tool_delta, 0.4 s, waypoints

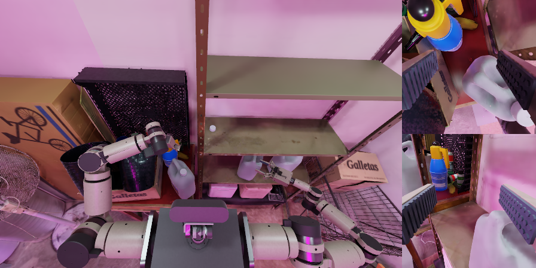R 382 883 467, -82 14 56, 56 -6 83, 63. L -147 783 516, 9 95 31, 97 -1 -25, 60. Camera 1147, 2 78 62, 100 -3 0

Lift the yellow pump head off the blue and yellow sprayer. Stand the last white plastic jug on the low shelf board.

R501405514529488491499 L558428529500494501499
